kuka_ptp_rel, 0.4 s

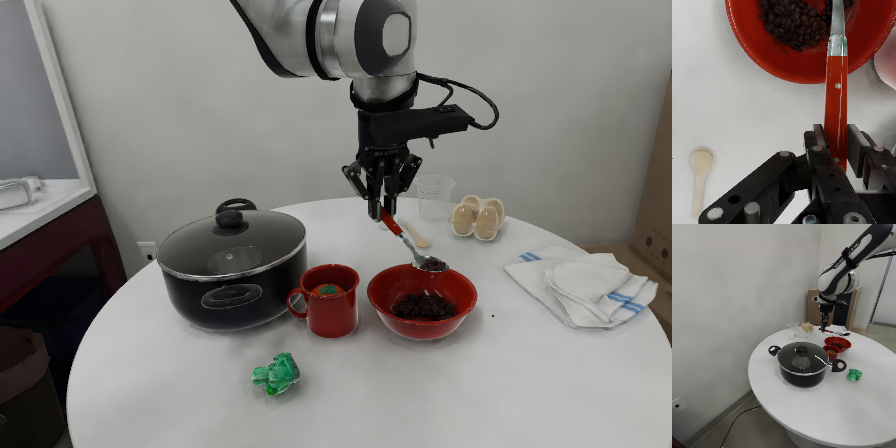R joints -19 48 14 -83 -12 130 -55, 716 -88 151, 1 3 -100, -81 59 1, 16. Camera 133 -361 429, 77 48 -42, 50 -86 -6

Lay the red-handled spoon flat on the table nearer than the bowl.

PTP_REL {A1 -1.03, A2 -5.41, A3 -1.70, A4 -12.28, A5 -2.53, A6 5.42, A7 1.44}
GRIP(0.0)
